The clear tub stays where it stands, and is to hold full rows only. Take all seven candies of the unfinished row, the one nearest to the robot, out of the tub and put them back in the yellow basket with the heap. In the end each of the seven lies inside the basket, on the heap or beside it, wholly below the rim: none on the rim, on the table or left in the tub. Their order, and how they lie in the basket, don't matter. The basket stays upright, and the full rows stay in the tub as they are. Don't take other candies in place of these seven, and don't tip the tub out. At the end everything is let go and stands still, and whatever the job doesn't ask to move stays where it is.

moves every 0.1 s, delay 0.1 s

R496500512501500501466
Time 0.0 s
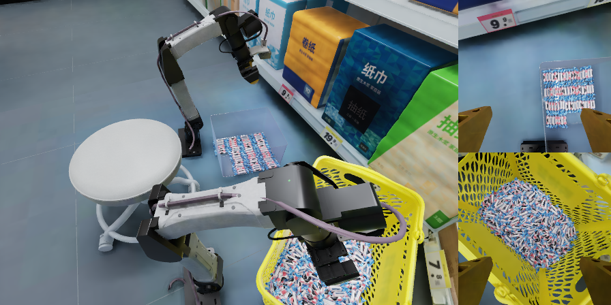C549 R552626295548587510518501402094 L524630468543590504514498401094

R491501524503499503466
R483502544505499505485
R478501556506500506500
R474502565507502506500
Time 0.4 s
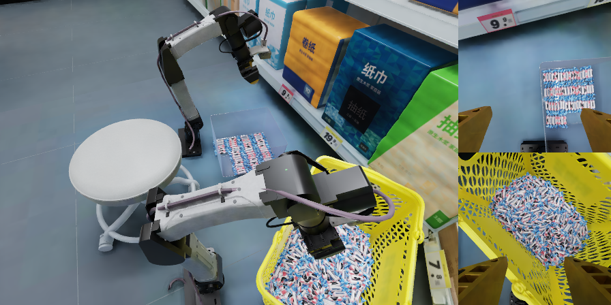C549 R548627309541590517526506404060 L524630468543590504514498401094

R473502567508505506500
R473505568508508506500
R474508567507509507500
R477512568506510508500
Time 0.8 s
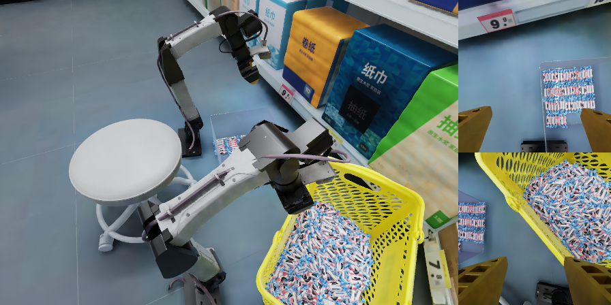C549 R537629334532591525531515406060 L524630468543590504514498401094

R480513569506510507500
R481512571506510505500
R481510571507509504500
R481509572507508502500
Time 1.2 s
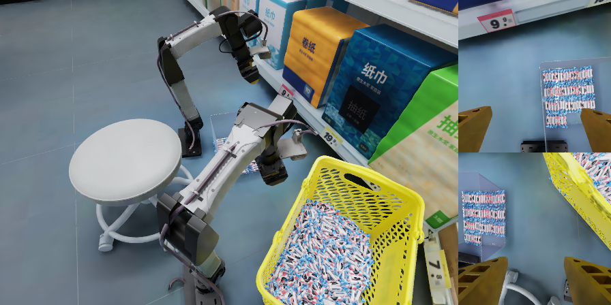C549 R526638362522594527528521406060 L524630468543590504514498401094

R481509573507508502500
R480512573507507502500
R481513574507507502500
R480516573506506502500
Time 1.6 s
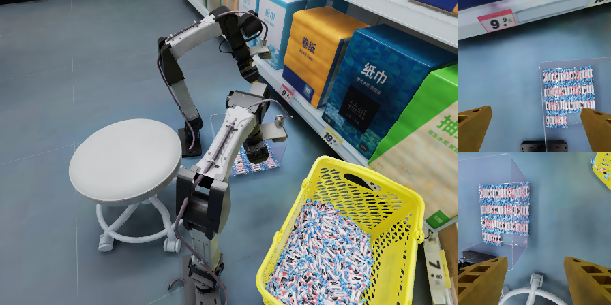C549 R519645384519594530525525406060 L524630468543590504514498401094

R480516574506506502500
R481517570505505501500
R483517567505505501500
R486514558505504500500
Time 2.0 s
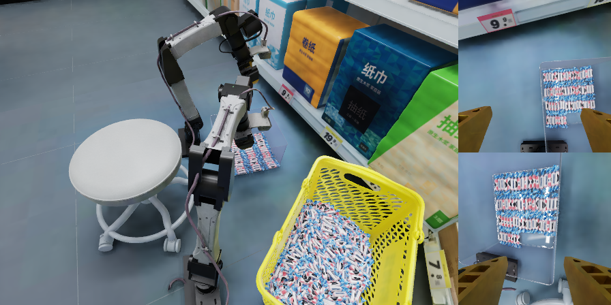C549 R510655409514594532522528407060 L524630468543590504514498401094

R488511550504504499500
R491506538503503499500
R494503530503503498500
R498499519503503498500
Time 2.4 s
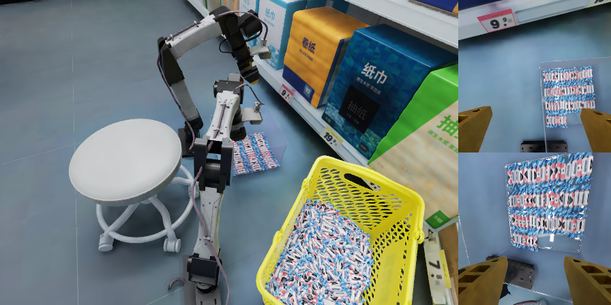C549 R506660421513594532520529407060 L524630468543590504514498401094

R501496511503502497500
R502494505503502497500
R502494504502502497500
R502494504502501497500
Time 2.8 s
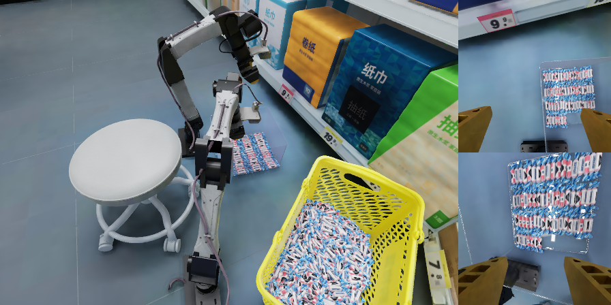C549 R506660422513594533519530406060 L524630468543590504514498401094

R502494504502501497500
R501496504502501498500
R501498503
R501499502
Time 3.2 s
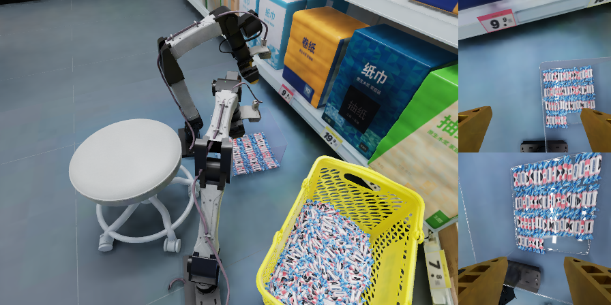C549 R506659423515593533519530407060 L524630468543590504514498401094

R501500502
hold
hold
hold
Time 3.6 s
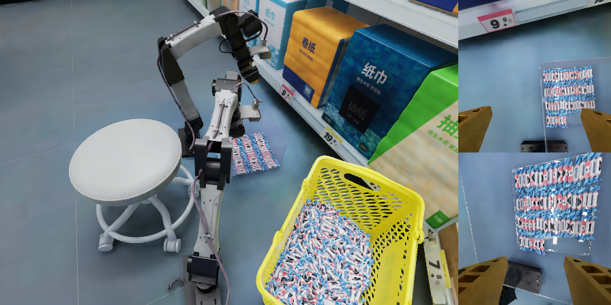C549 R507659423516593534519531407060 L524630468543590504514498401094

hold
R497511502498498503477
R494522504497497507477
R489540508495495513490
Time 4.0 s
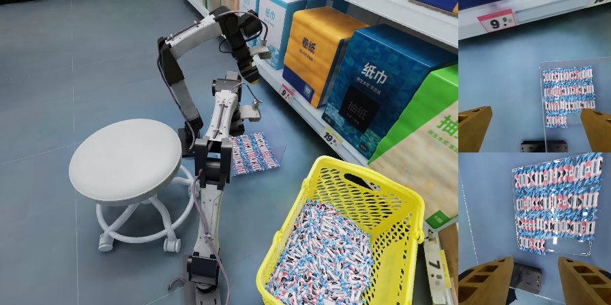C549 R506661424515593534519531407038 L524630468543590504514498401094

R484553509493493518500
R478563509491492520500
R477566508491492521500
R478558508494493519500
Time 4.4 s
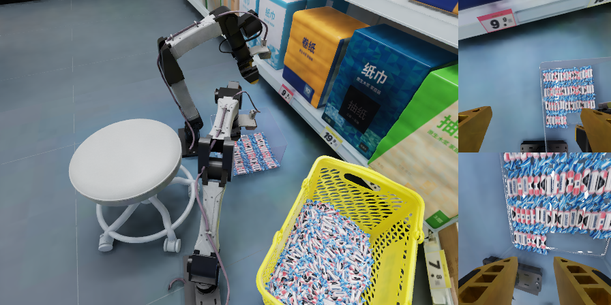C549 R500680428498596526519526405038 L524630468543590504514498401094

R479548508496495516500
R481537505497496513500
R482535503496497511500
R485527502497498509500
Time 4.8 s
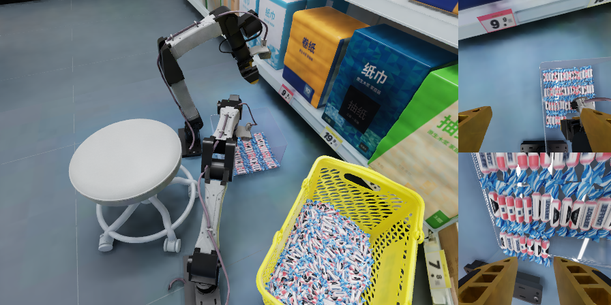C549 R496696431486597522519524405038 L524630468543590504514498401094

R487519503499498508500
R489506503501499506500
R491500502501499505500
R492500499499499504500
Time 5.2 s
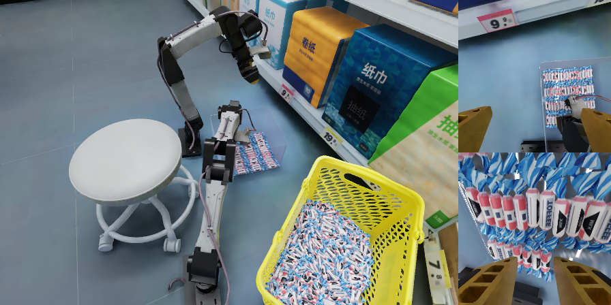C549 R495699432484596522519525405038 L524630468543590504514498401094

R493500498499499504500
R493500498499499504500
R493500498499499504500
R495500498499499503500
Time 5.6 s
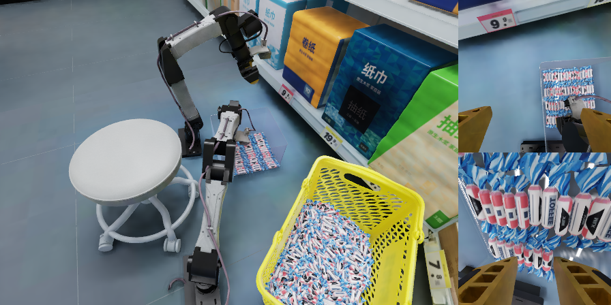C549 R494699432482596521519525405038 L524630468543590504514498401094

R496500499
hold
hold
hold
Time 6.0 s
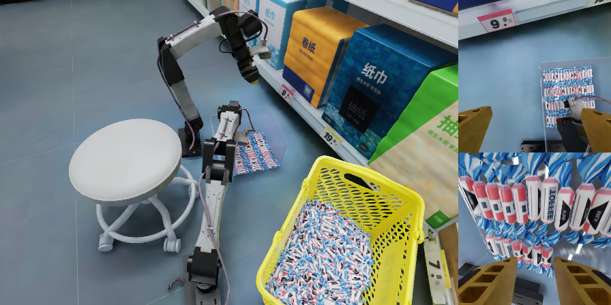C549 R493699432480596521519525405038 L524630468543590504514498401094

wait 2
R499501500
R498503499498499499500
R497504499497499499500
R497505500497499499500
R499504501
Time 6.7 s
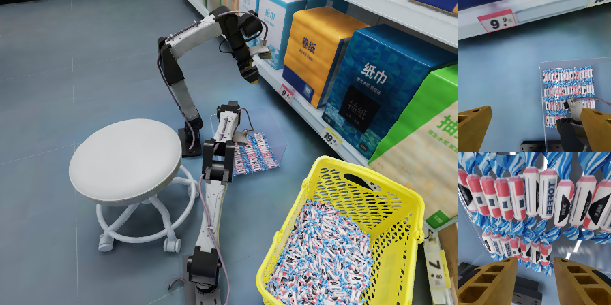C549 R491700431480596518519522404038 L524630468543590504514498401094

R501502501
hold
hold
hold
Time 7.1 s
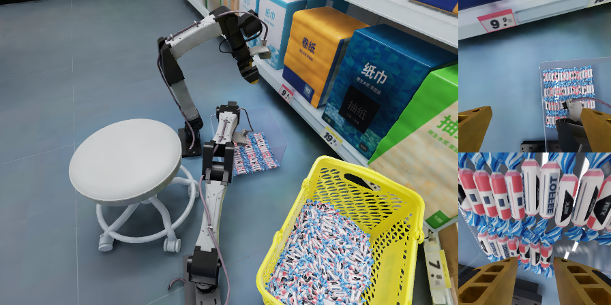C549 R491700431479596517520521404038 L524630468543590504514498401094

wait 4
R502501501
R502502501
R502503501
R502505501499500499500
R502506501
R502508500
R501508499
R501509498498500499500
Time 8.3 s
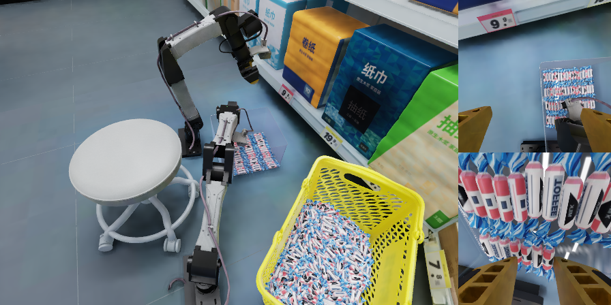C549 R491701432480596517520522404038 L524630468543590504514498401094

R501510498
R501512498
R501512498
R501513498
R501514497497500499494
R501514496497500499494
R501514496497500499500
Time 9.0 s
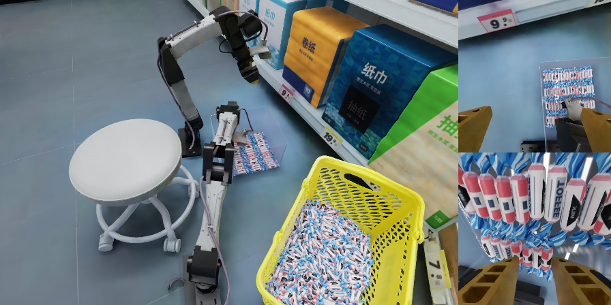C549 R491702432480596517520521404032 L524630468543590504514498401094

R501510495497500499500
R501509493496499499500
R502510491496499499500
R502509490495499498500
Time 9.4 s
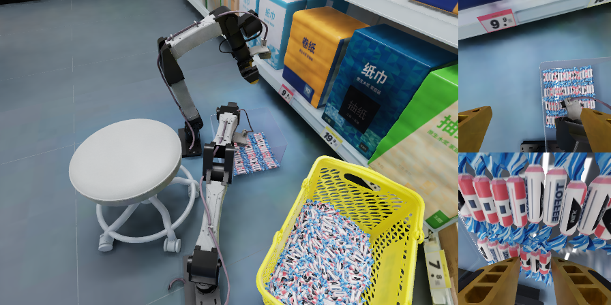C549 R491703432480597517520521404032 L524630468543590504514498401094

R503509487494499498500
R504507485494499498500
R505507483493499498500
R506507480492499497500
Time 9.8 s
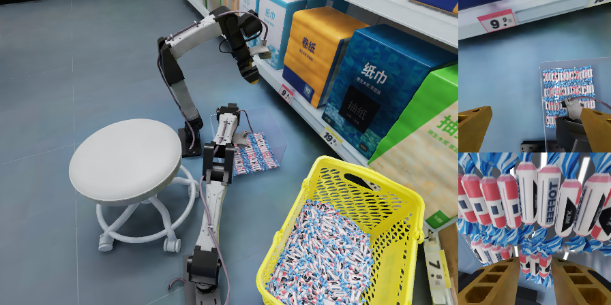C549 R491703431480597515520519404032 L524630468543590504514498401094

R506507481492499497500
R506507482492499497500
R507507482492499497500
R507506483493498497500
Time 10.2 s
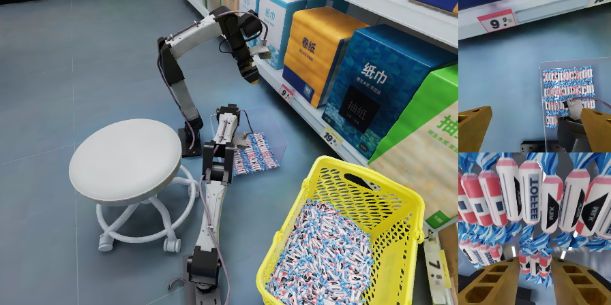C549 R491703428481597511520515403032 L524630468543590504514498401094

R507506484494498497500
R508507483493498497500
R507506484493499497500
R507506485494499497500
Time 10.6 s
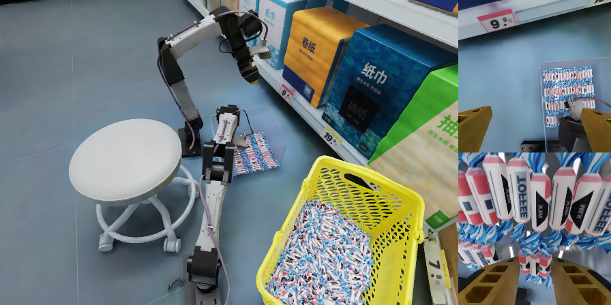C549 R492704426482598508521512403031 L524630468543590504514498401094

R506506490496499498500
R506506489496499498500
R506506490496499498500
R506506490496499498500
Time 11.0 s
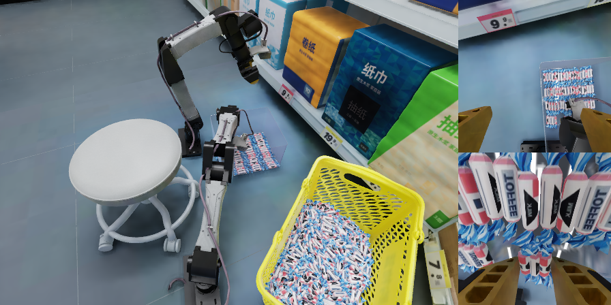C549 R492704425482598507521511403031 L524630468543590504514498401094

R505506492497499498500
R504506493497499498500
R504505494497500499500
R504505496
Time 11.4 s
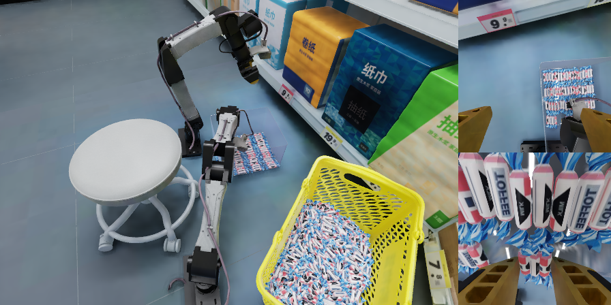C549 R492704424482598506523510403031 L524630468543590504514498401094

R504505497
R503505497
R503505497
R503505498
R503505498
R503505498
R503504498
R503504498
R503504498
R503504498
R503504498
R503504498499500499491
R503504498499500499491
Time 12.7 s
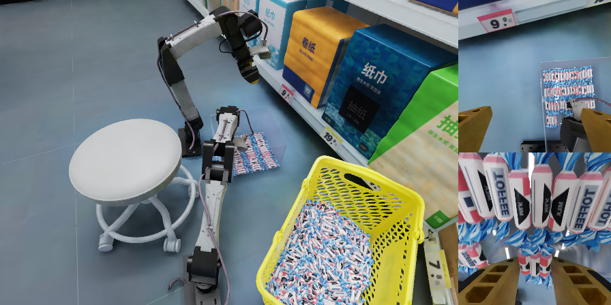C549 R492704424482598505523510403030 L524630468543590504514498401094

R503504498499500499492
R503505498498500499493
R503504498498501499493
R504498499
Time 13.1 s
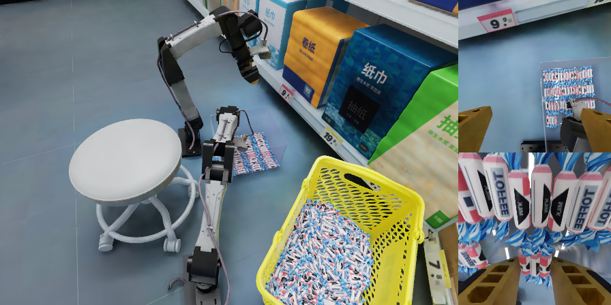C549 R492704423483598505523509403030 L524630468543590504514498401094

R504491501
R508479501
R511466503504500501490
R508467507507500501490
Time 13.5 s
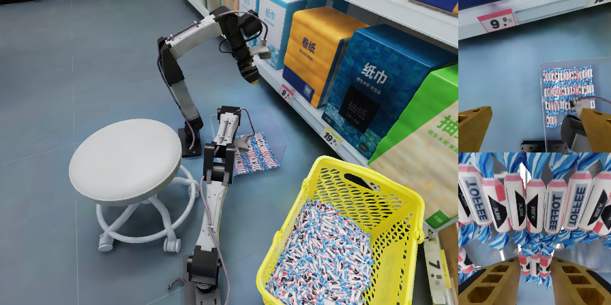C549 R495702418485599496522499403030 L524630468543590504514498401094

R502472514510500502504
R495481513508499502500
R491485511507499503500
R491485511507499503490
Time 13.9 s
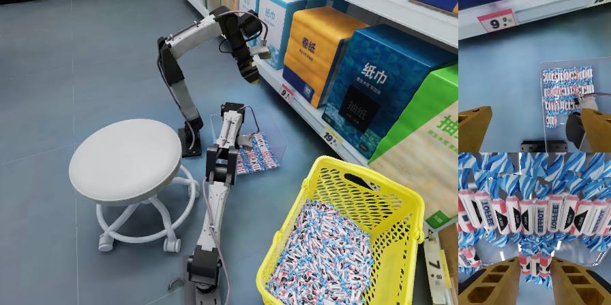C549 R498699419486599498522501402029 L524630468543590504514498401094

R491484512507499503490
R492485510506499504504
R493490506504500504500
R494496503502500503500
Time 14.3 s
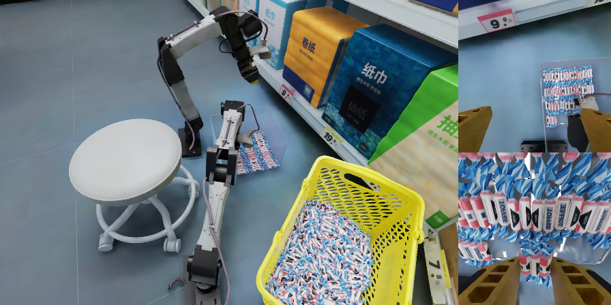C549 R497696422485599504522507403029 L524630468543590504514498401094

R496499501
R497499500500500501490
R498499500
R499499500500500500504
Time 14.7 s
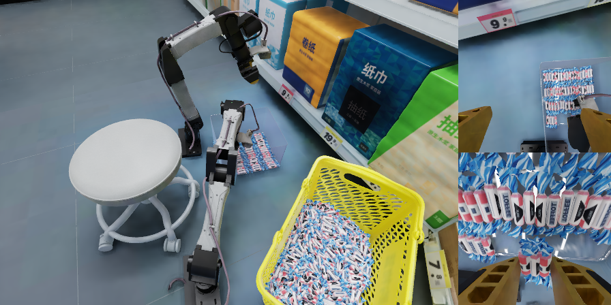C549 R497695422484599504522508403029 L524630468543590504514498401094

hold
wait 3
R501498497
R503496493501499500500
R506483494504499498500
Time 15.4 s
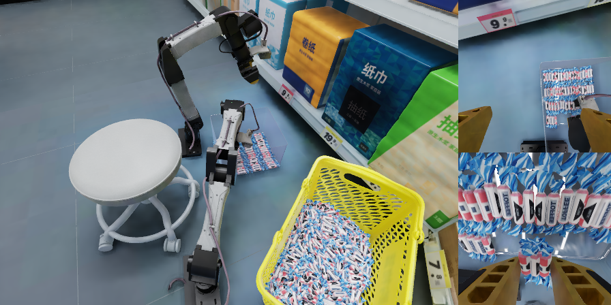C549 R497697422483599504522507403029 L524630468543590504514498401094

R509462492507499496500
R517430495514500492500
R523413495518500488500
R531409484517500485500
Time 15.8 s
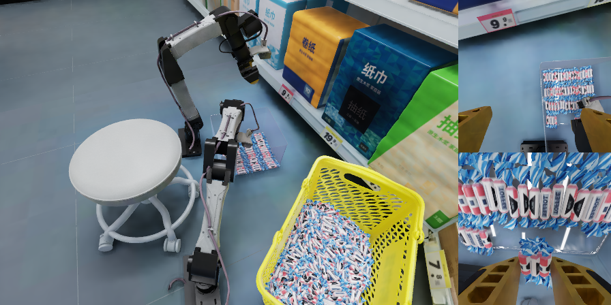C549 R497686419486599510524513404029 L524630468543590504514498401094

R539414475516501484500
R546425463512500484500
R549432456509500484500
R549440449505498484500
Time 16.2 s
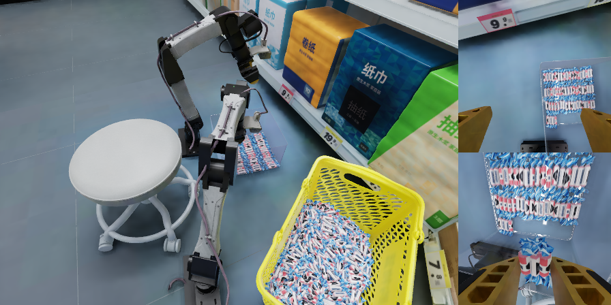C549 R507661411498597525526525407029 L524630468543590504514498401094

R548445444503497484500
R548451438501496485500
R548455434499496485500
R547461431497495486500
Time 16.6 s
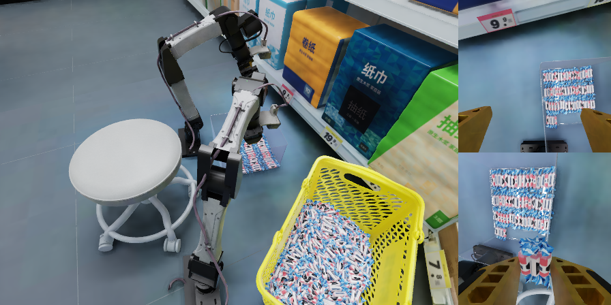C549 R522645394509596527530524408029 L524630468543590504514498401094

R545465430496494486500
R544470428494494487500 L495505491500499502460
R543473426493493487500 L490510483501498504460
R543477425492493488500 L481519470502496508465
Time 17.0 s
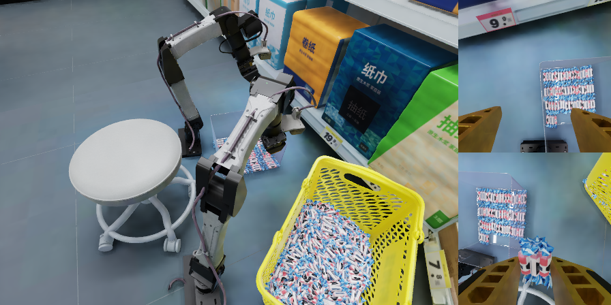C549 R538634370518596523534516408029 L523633464540592504513498401051

R541480425491492488500 L473523462503494510483
R540487424491491489500 L468528460503491512492
R539493424490491490500 L467532464504488513500
R537503424490491492500 L468538469504487514500
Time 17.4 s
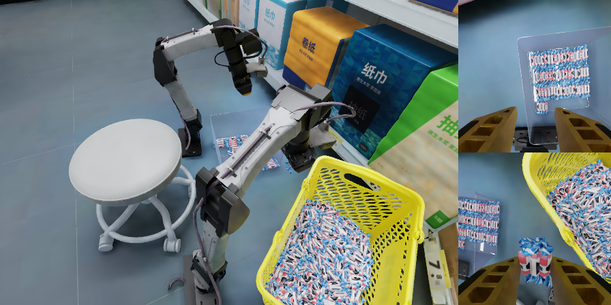C549 R551631349524595518537508408029 L515641449528596505511502401039

R535510427490490493500 L469542473504486514500
R531524433490489495500 L471547481504487514500
R527535439491489498500 L472550487503488514500
R520548448491490501500 L476554495502490513500
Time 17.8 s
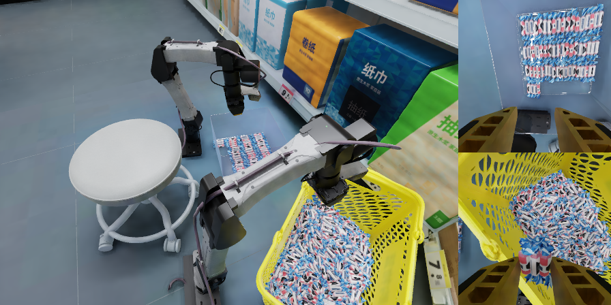C549 R565639326528596510541498409029 L505658440507599509518508402039

R515557455493490503500 L479555499501492513500
R508563467495491504500 L479557501500495513500
R503564473496493505500 L479558500500497514500
R498561482497495506500 L479554500499497513500
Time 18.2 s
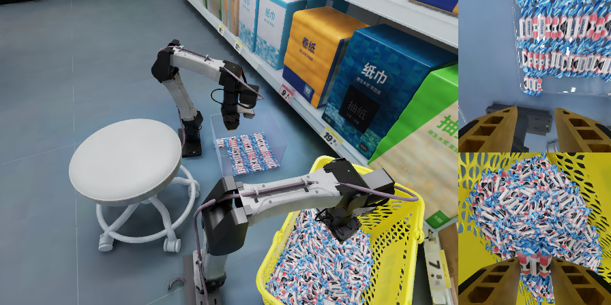C549 R571662314523597505547493412029 L498679440491599511521513403039

R497559487497496507500 L479549501499498512500
R496555491498498507490 L482541500499498509500
R494550492498499507490 L484535501499498508500
R493538492499500506504 L487526501499498506500
